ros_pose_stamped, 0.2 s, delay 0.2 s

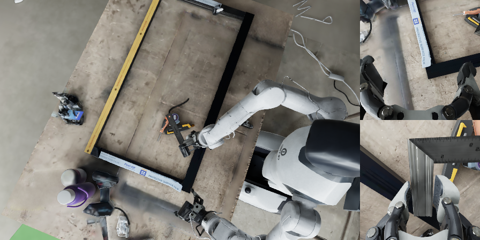R 522 62 103, 35 13 -93, 73 -66 18, 37. L 463 363 259, 80 -18 -57, -23 -97 -2, 120. Camera 541 211 1451, 6 -17 -98, -94 -35 0
right_pose: {position: {x: 0.5217, y: 0.0622, z: 0.1032}, orientation: {x: 0.890, y: 0.413, z: 0.191, w: 0.014}}
right_gripper: {position: 0.0367}
left_pose: {position: {x: 0.4625, y: 0.3633, z: 0.2591}, orientation: {x: 0.880, y: -0.109, z: 0.461, w: 0.044}}
left_gripper: {position: 0.1202}

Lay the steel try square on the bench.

right_pose: {position: {x: 0.4702, y: 0.0810, z: 0.0985}, orientation: {x: 0.865, y: 0.467, z: 0.183, w: -0.013}}
right_gripper: {position: 0.0000}
